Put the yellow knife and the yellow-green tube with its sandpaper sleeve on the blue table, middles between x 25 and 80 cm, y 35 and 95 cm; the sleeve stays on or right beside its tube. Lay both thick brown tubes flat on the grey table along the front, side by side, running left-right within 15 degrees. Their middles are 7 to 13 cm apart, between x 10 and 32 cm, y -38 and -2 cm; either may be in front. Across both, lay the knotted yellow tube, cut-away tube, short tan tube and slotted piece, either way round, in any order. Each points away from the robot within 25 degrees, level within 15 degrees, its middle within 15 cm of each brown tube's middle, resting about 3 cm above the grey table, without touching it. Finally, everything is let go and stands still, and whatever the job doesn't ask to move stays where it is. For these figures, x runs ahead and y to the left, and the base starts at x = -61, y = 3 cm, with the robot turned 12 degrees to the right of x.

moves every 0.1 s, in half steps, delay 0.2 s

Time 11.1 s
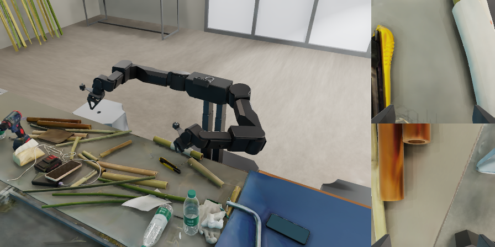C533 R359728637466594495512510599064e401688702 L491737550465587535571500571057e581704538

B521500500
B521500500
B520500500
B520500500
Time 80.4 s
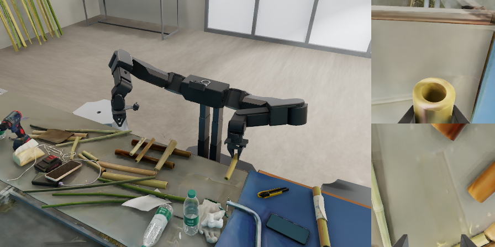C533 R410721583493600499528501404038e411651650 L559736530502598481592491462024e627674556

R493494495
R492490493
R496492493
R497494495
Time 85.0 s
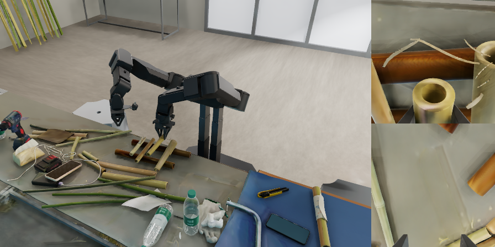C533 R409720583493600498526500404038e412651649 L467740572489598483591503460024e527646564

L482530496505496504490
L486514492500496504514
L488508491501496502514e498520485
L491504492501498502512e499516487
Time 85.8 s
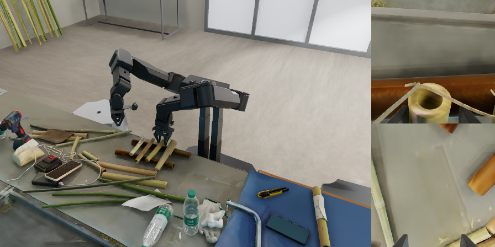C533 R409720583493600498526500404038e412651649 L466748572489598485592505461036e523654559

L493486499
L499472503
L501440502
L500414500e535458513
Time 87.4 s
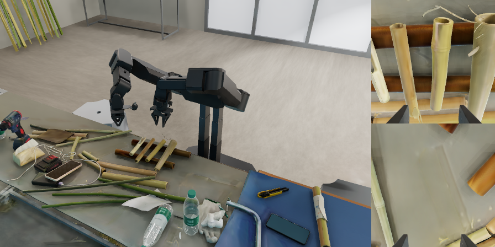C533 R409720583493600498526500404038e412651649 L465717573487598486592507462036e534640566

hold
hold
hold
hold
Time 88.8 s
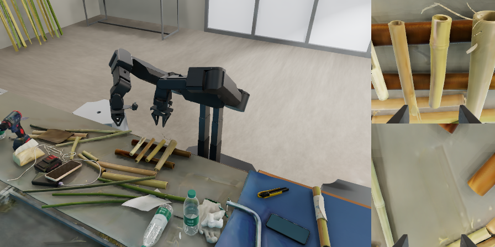C533 R409720583493600498526500404038e412651649 L465717573487598486592507462036e534639567

done
